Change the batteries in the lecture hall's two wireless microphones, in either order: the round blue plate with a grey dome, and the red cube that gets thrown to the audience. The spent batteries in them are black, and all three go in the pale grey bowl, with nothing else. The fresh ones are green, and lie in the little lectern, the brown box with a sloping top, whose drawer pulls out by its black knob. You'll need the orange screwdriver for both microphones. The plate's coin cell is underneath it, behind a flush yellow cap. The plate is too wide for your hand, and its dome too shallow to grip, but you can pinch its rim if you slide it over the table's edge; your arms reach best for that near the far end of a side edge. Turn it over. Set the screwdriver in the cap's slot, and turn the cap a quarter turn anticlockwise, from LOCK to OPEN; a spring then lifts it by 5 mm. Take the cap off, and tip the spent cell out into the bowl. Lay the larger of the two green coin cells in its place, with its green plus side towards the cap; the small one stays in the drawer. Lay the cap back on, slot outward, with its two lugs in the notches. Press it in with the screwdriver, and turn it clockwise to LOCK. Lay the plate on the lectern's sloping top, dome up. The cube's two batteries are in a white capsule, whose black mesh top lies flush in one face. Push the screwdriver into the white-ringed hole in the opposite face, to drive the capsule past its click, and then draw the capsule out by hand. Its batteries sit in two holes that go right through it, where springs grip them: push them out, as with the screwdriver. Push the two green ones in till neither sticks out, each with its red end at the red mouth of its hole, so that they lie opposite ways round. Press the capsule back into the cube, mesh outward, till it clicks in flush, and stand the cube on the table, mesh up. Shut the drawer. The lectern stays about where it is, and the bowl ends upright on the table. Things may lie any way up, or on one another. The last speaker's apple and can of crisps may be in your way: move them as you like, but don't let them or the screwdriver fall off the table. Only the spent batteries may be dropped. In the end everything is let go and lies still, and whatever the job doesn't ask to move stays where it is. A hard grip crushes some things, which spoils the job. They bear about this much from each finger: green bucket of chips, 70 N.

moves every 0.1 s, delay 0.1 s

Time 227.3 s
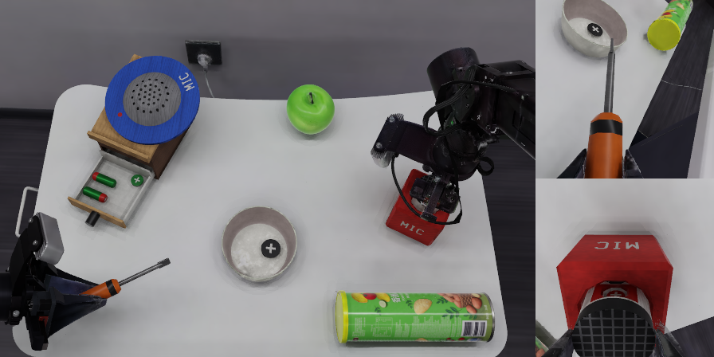C564 R562693340499600499546502589048 L451687300586549516542452423020

R501511500
R501508499
R501508499
R501507499
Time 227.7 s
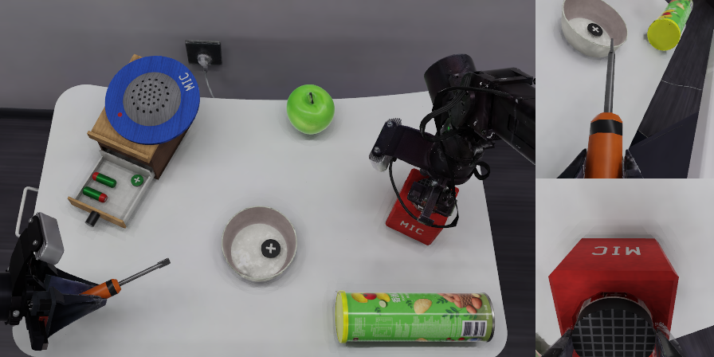C564 R562695340499600499546501589048 L451687300586549516542452423020

R501506499
R501505498
R501505498
R501504498499500500517
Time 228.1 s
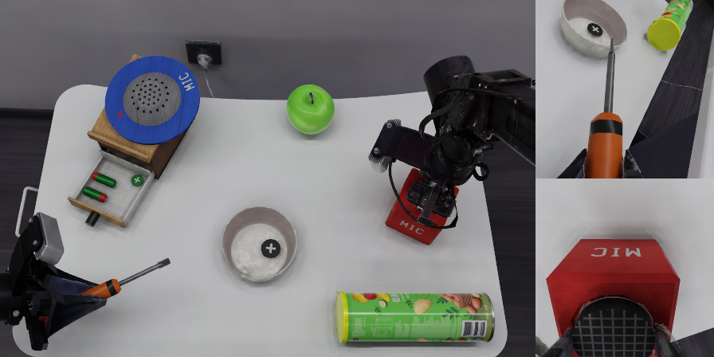C564 R562696340499600499546501589048 L451687300586549516542452423020

R501504499499500500517
R501504499499500500511
R501503499
hold
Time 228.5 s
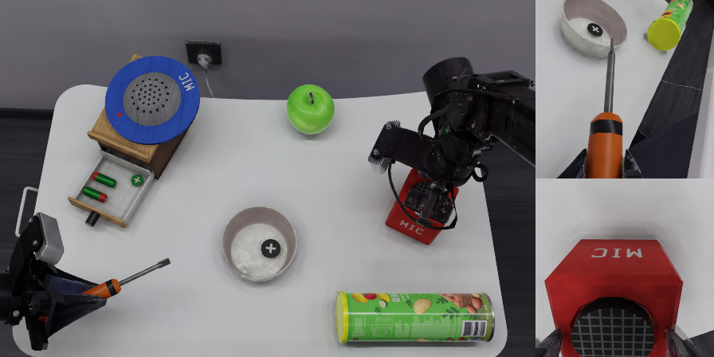C564 R562697340499600499546502589063 L451687300586549516542452423020

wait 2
R500498500
R500495499
R500495499499513500500
R499496500500526500500
R499497501500541500500
R500497501500551500500
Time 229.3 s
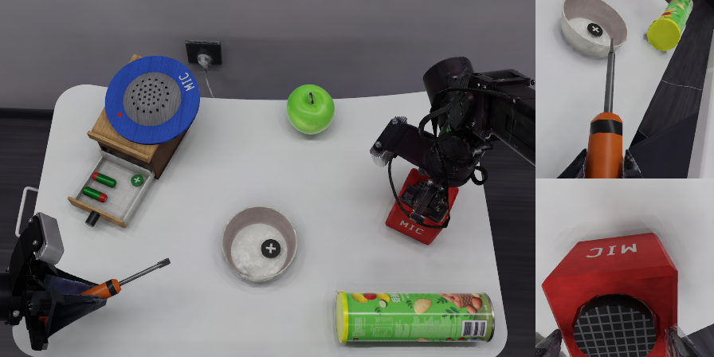C564 R562696340499600498563502578063 L451687300586549516542452423020

R500498501500559500500
R500499500500562500500
R500498500500562500500
R501499500500560500500
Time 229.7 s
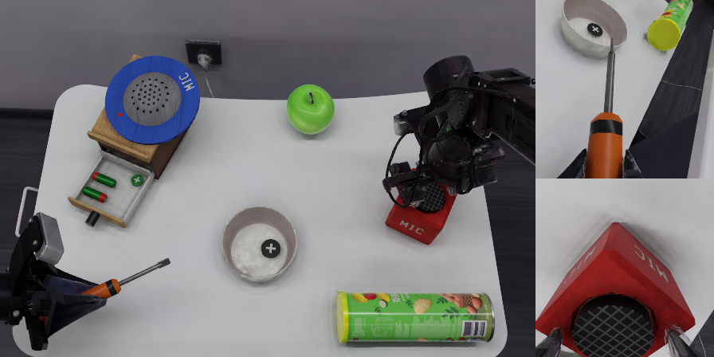C564 R562696340499600499598501518063 L451687300586549516542452423020

R501499500500551500500
R500499500500543499500
R500501501500526499500
R501504500500511499500
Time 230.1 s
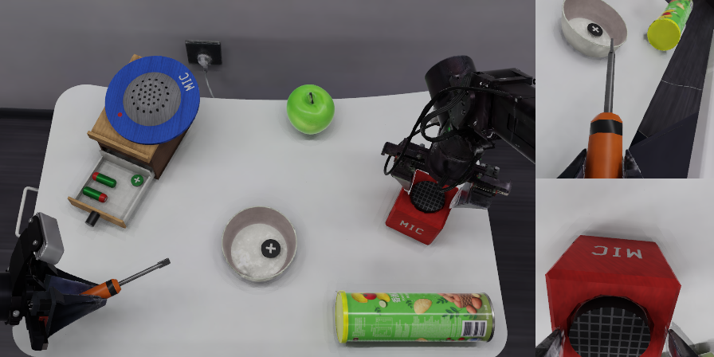C564 R562696340500600499592500460063 L451687300586549516542452423020

R500503501500503500500
hold
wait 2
R499500502
R497500503
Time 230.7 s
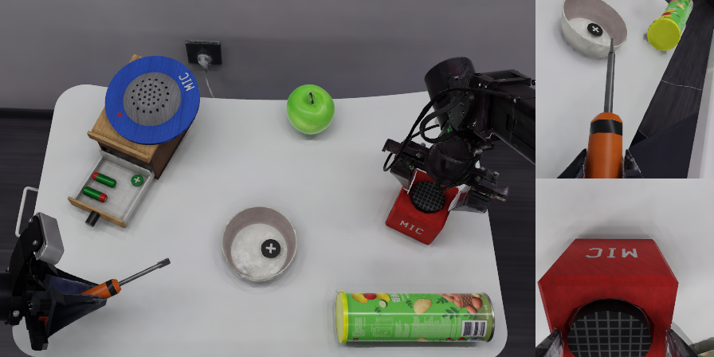C564 R562697340499600499589500455063 L451687300586549516542452423020

R498500502
hold
hold
hold
R500500500501500499474
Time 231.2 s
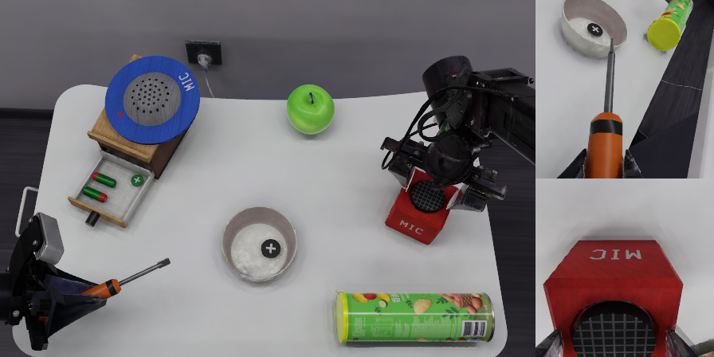C564 R561697341499600499589500454063 L451687300586549516542452423020

R500500500501500499474
R501500499500500499486
R501500499499500500491
R501500499500500500491
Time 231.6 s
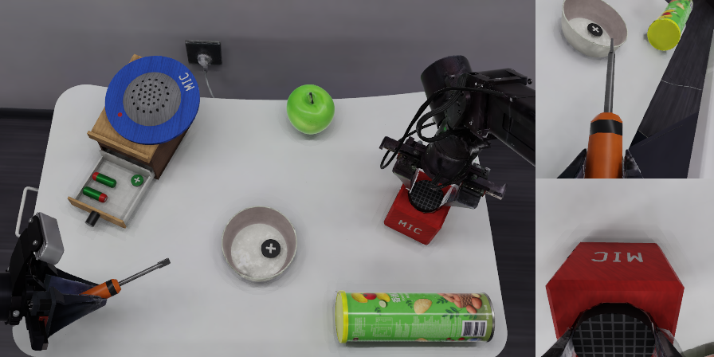C564 R561697341500600500589500454048 L451687300586549516542452423020

R500500498500500500491
R500497498
R501494499
R500482500
R500471500
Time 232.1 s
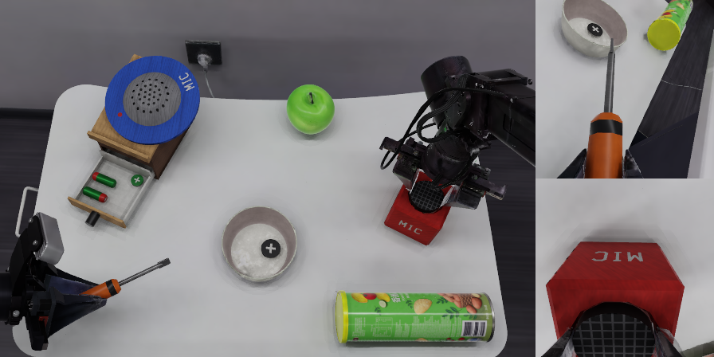C564 R561696340500600499589499454048 L451687300586549516542452423020

R500460502
R499457502
R500465501
R500474500
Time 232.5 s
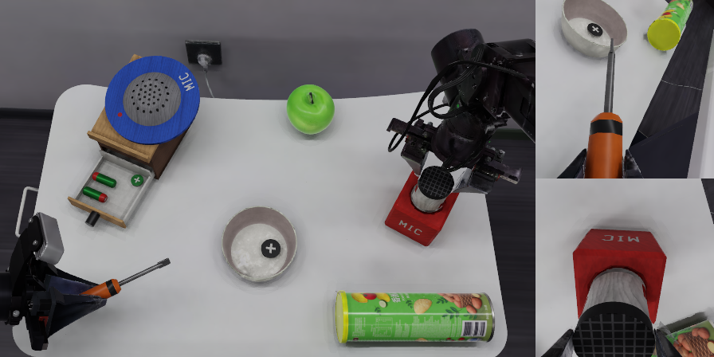C564 R561683341500600499589500454048 L451687300586549516542452423020

R499486500
R499492501
R499495501
R499495502
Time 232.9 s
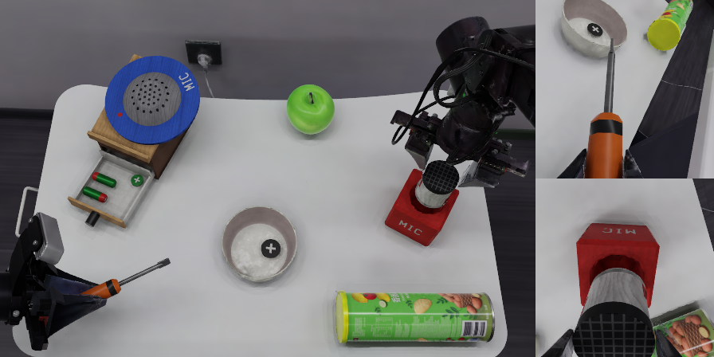C564 R561680340500600498589499454048 L451687300586549516542452423020

R499495502
R499497502
R499498502
hold
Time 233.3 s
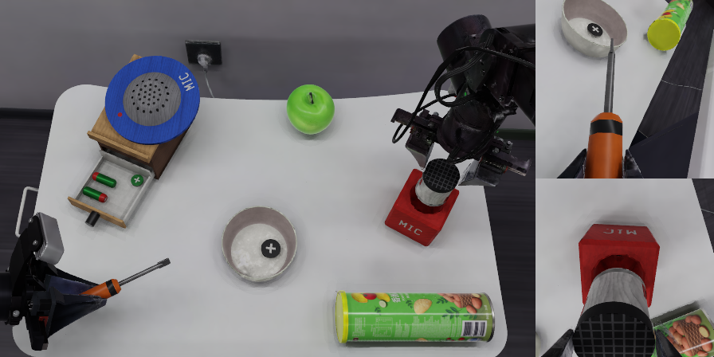C564 R561679341500600499589500454048 L451687300586549516542452423020

hold
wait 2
R492498498500497500490 L510510503
R484497496501494500490 L520521507
R486497496501495500490 L516517509
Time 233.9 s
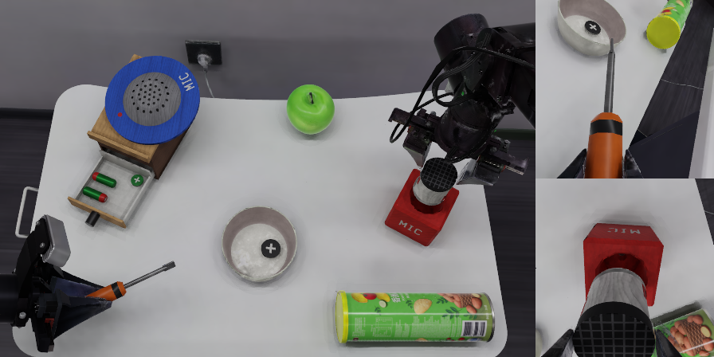C564 R559678341500600500590500456048 L454689299586549515541452423020

R480497494501492499490 L512506512
R472496491501489499490 L514501511
R466495490502486500490 L515501510
R467496489502486500490 L508501508
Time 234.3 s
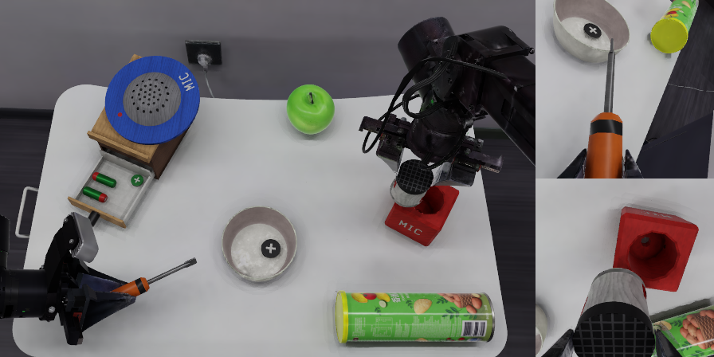C564 R550676338500600502594501467048 L460692302586549515541452423020

R467497490502486500490 L502500505
R467498491502486499490 L500501503
R467501492502486499490
R466503493503486499490
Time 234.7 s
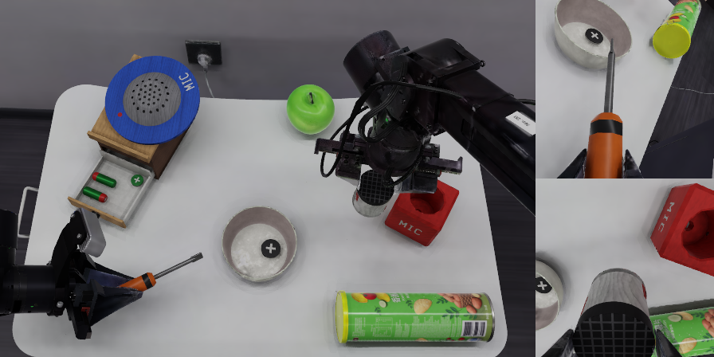C564 R536674333499600504599502485048 L461692304586549516542451423020

R467506493503486499490
R466507494503486499490
R466508494503486499490
R466508494503486500490
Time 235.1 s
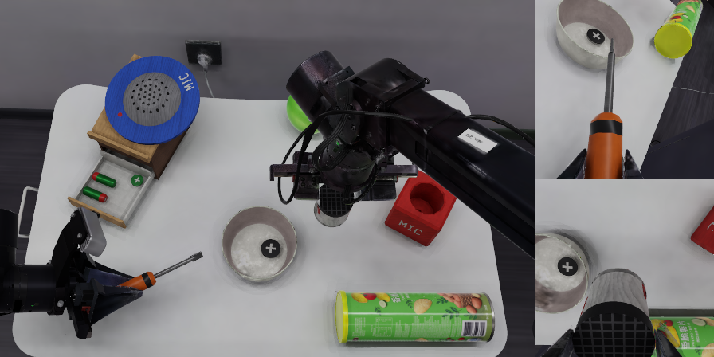C564 R523676329498600507600502503048 L461693304586549516542452423020

R466511494503486500490
R466513495503486499490
R466515494503486499490
R479511497502491500490
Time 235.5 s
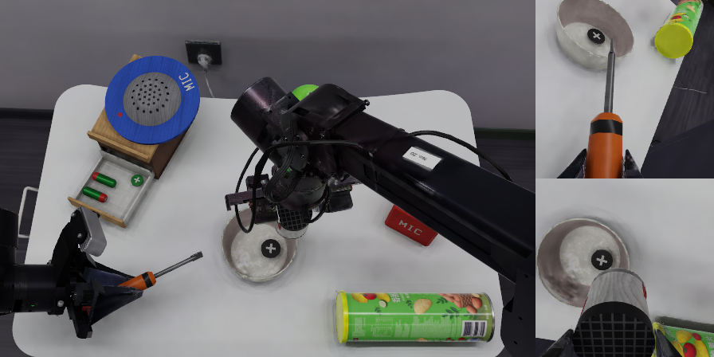C564 R508680325496599510597502524048 L461693304585549516542452423020

R480510498502492500490
R479512498502491499490
R476513496502490499490
R480511497502491500490
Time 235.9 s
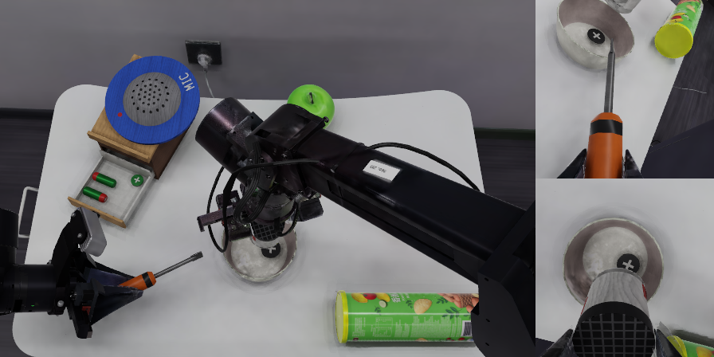C564 R500684323495599511594501534048 L461693304585549516542452423020

R485508500502494500490
R490506501502496500490
R492506500502496499490
R493506501502496499490
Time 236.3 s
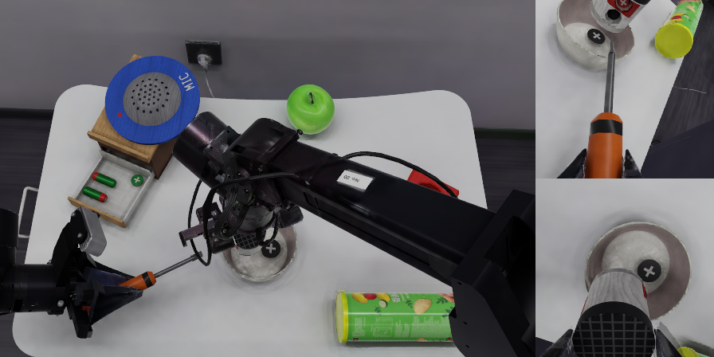C564 R496685322494599512592501539048 L461693304585549516542452423020

R492507501501496499490
R492506501501497500490
R492505500501497500490
R492505500501496500490
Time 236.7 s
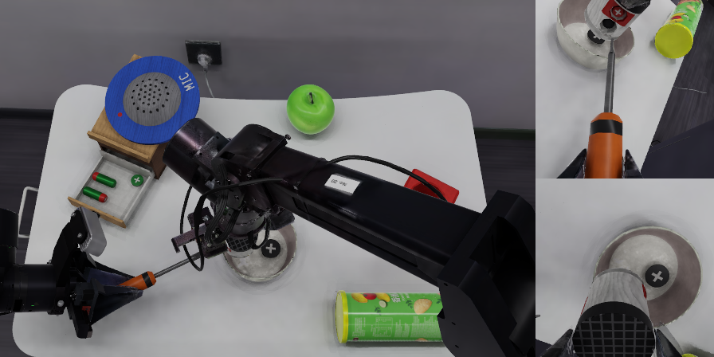C564 R493687321494599512590501543048 L461693304585549516542452423020

R495505501501497500490
R497504501
R499503501
R499503501
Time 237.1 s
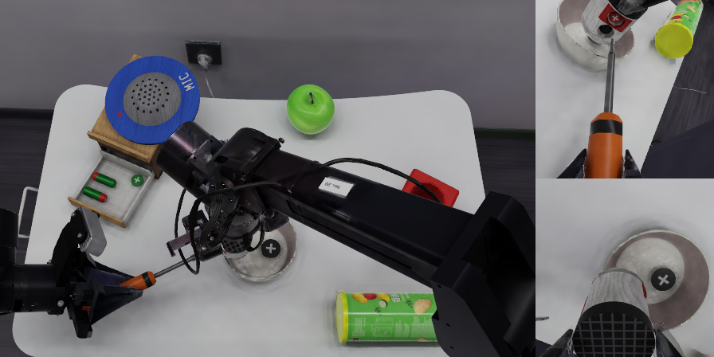C564 R492687321493599512589501545048 L461693304585549516542452423020

R499503501
R500504501
R500503501
R500502501
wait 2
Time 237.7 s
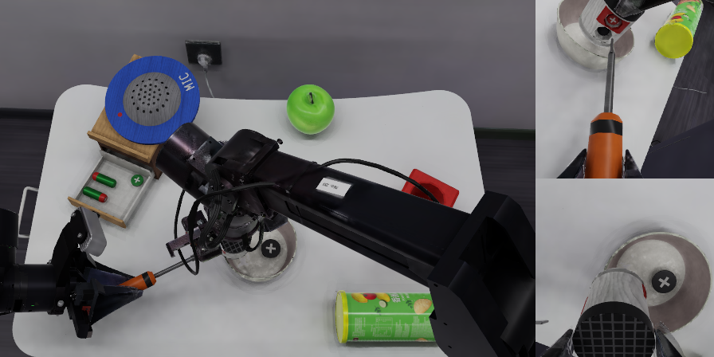C564 R491688321493599513589500545048 L461693304585549516542452423020

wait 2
L501500501
L502500502500501500490
L507501505
L510501506
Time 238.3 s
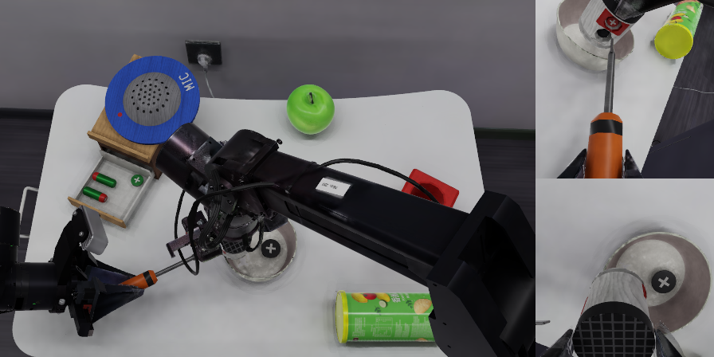C564 R491688321493599513589500546048 L462693305586549515541452423020

L512500508
L513499508
L515499509
L515499510
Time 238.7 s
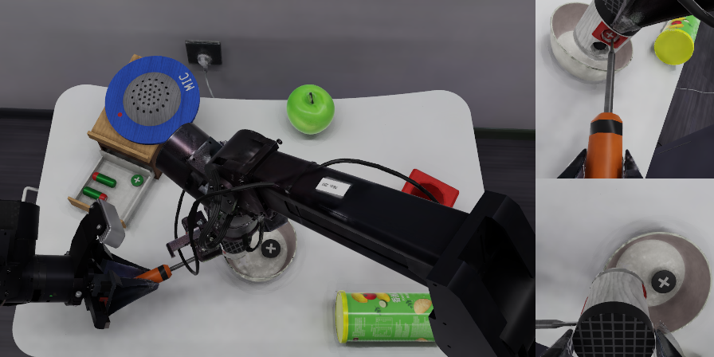C564 R491688321493599513589500546048 L467693307586549514541452422020

L516499510
R498500498 L517499511
R495499497 L517498512
R495499497 L516498512
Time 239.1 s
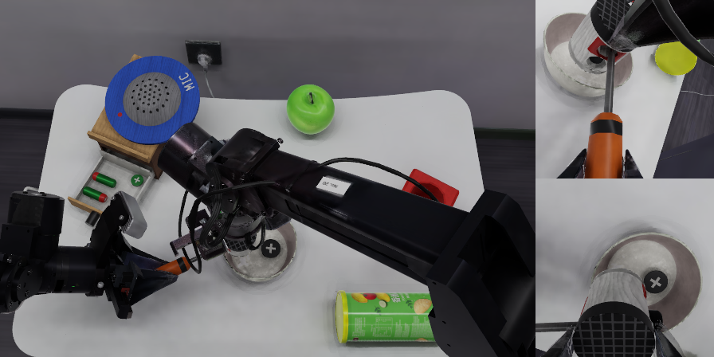C564 R492688322495599513589499545048 L473693310586550514541451423020

R497499498 L513498510
R503499502 L508499507
R505499504 L504499504
R505499503 L501499503
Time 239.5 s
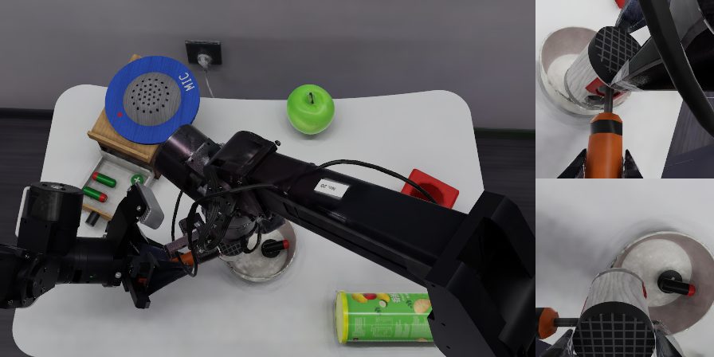C564 R490688321492599512589502546048 L477693313586550515541451423020

R503500502 L496500500
R502500500 L491500498
L482500492
L476498487
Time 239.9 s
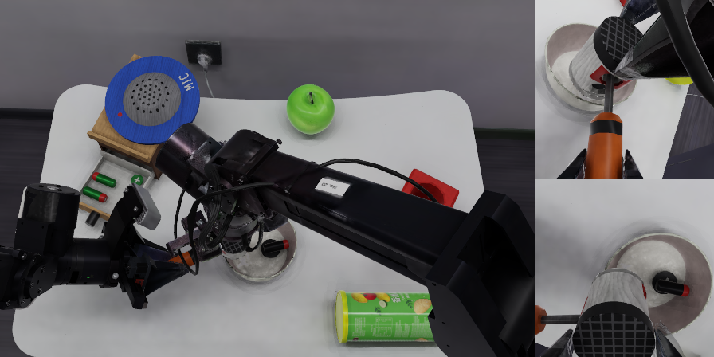C564 R491688321493599513589500546048 L474693312585550516543452424020

L485498489
L487499490501503499490
L485499491502502499490
L484499490
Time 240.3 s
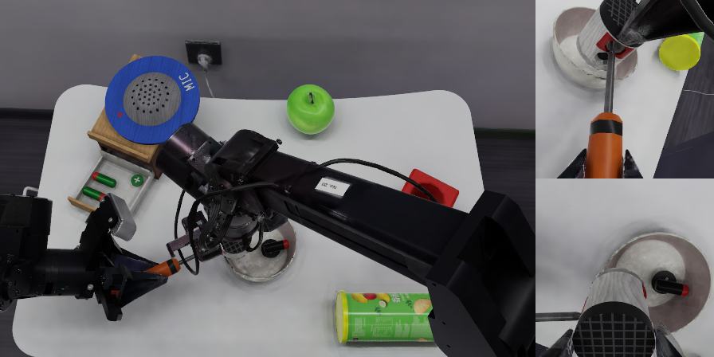C564 R491688321493599513589500546048 L467694308585550516543452423020

L491499492
L494501494
L495503496
L495504496
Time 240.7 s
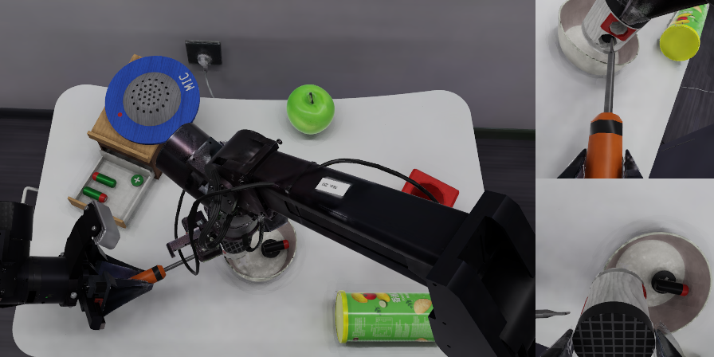C564 R491688321493599513589500546048 L463694307585551516542453423020

L496503496
L496502496
L497503496
L498504497
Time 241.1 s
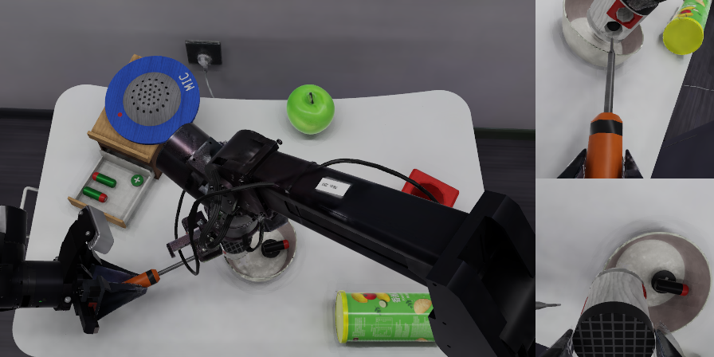C564 R491688321493599513589500546048 L461696306585551515542453423020

L500502498
hold
L501498499
L501498499
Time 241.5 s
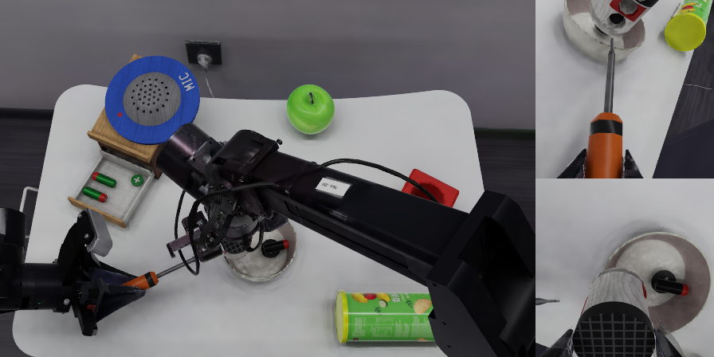C564 R491688321493599513589500546048 L461698306585551515542453423020

L501498499
L501499499
hold
hold
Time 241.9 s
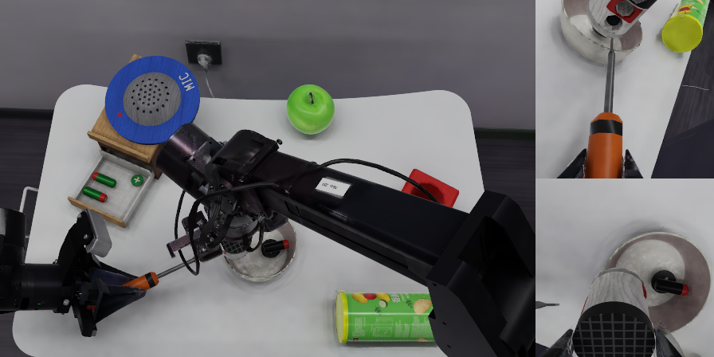C564 R491688321493599513589500546048 L461697305586550515541453422020

hold
L501500501
L503500502
L507500504
L510501505
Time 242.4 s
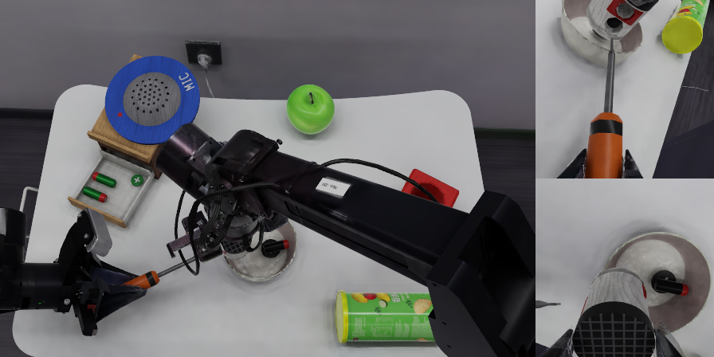C564 R491688321493599513589500546048 L462697306586549515541453422020

L512501507
L513501508
L514502510
L514502510
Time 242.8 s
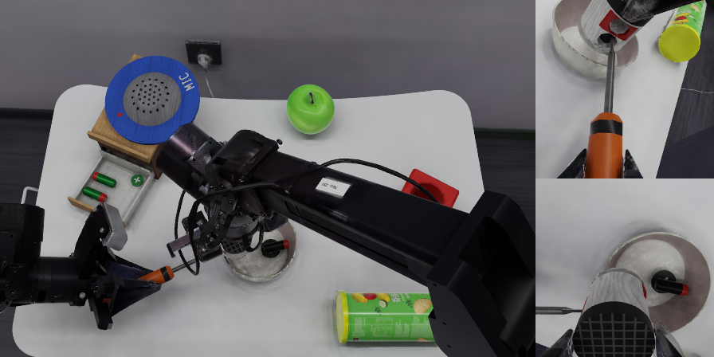C564 R491688321493599513589500546048 L467697308587548514539452422020

L514501511
R496499498 L515500512
R492499496498499503490 L516500513
R487499495498499505490 L516499514
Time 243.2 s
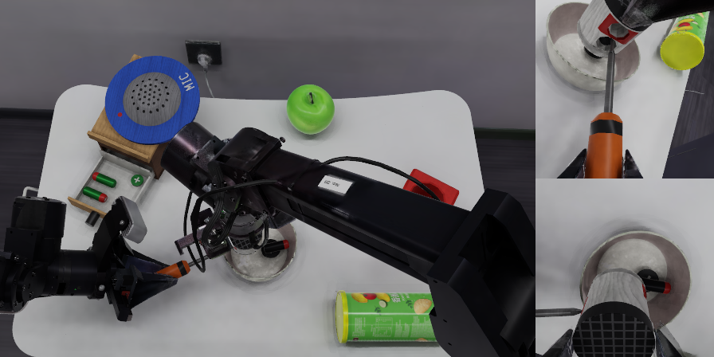C564 R495688323499599515590494544048 L472698310586549513540451423020

R484499494497498507490 L513499513
R491499496499499504490 L509499510
R504500504502501498490 L504500506
R510501506502502496490 L500501505
